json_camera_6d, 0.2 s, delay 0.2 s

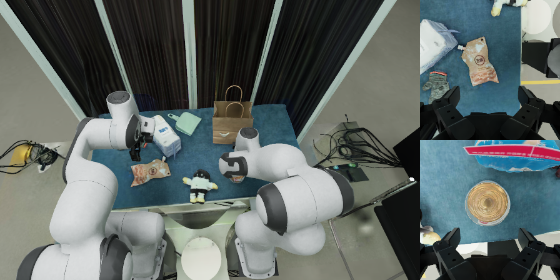R 147 162 1209, -1 58 81, 100 2 -1, 85. L -295 43 1037, -4 54 84, 2 84 -54, 85. Camera 1220, 2 -52 -85
{"right": {"position": [0.147, 0.162, 1.209], "rotation": [0.020, -0.812, 0.583, 1.000, 0.020, -0.006], "gripper": 0.085}, "left": {"position": [-0.295, 0.043, 1.037], "rotation": [0.999, 0.001, 0.044, 0.023, 0.844, -0.536], "gripper": 0.085}}

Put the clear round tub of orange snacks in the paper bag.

{"right": {"position": [0.145, 0.168, 1.209], "rotation": [0.007, -0.816, 0.577, 1.000, 0.018, 0.013], "gripper": 0.085}, "left": {"position": [-0.295, 0.043, 1.037], "rotation": [0.999, 0.001, 0.044, 0.023, 0.844, -0.536], "gripper": 0.085}}
